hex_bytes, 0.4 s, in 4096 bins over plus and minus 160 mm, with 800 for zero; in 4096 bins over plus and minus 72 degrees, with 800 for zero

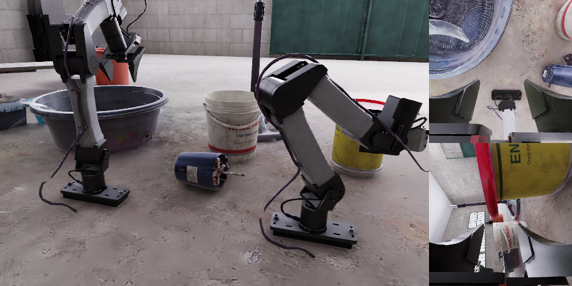R 432 277 885, 28 14 95, -6 99 -13, 64. L -316 172 1119, 13 89 44, 96 -1 -27, 87. Camera 486, 0 35 94, 100 0 0

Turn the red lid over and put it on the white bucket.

7FF7FD8017FD8047FD42E800800800800800800000
